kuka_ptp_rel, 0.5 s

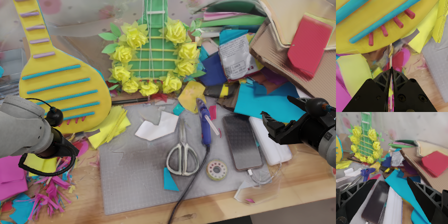R joints -120 -79 124 -134 -5 48 51, 356 -296 166, 77 23 -59, 28 -96 -1, 82. L joints 159 54 -109 -97 -122 26 6, 390 253 23, 7 -4 -100, -48 -88 0, 3. Camera 110 16 824, 39 -7 -92, -19 -98 0

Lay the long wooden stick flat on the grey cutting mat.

L: PTP_REL {A1 -7.48, A2 -3.11, A3 2.18, A4 -11.50, A5 -2.29, A6 -0.51, A7 6.17}
L: GRIP(0.0)
